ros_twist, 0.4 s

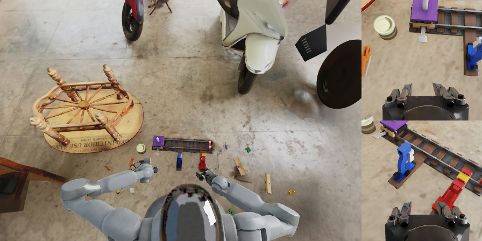R 364 -105 151, 47 33 -82, 58 -82 0, 50. L 363 232 189, 28 0 -96, 3 -100 0, 43. Camera 46 17 1541, 47 1 -88, 0 -100 -1

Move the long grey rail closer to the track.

right_twist: {linear: {x: 0.000, y: 0.000, z: 0.000}, angular: {x: 0.00, y: 0.00, z: 0.00}}
right_gripper: {position: 0.050}
left_twist: {linear: {x: -0.063, y: 0.103, z: -0.008}, angular: {x: 0.01, y: 0.01, z: 0.07}}
left_gripper: {position: 0.043}
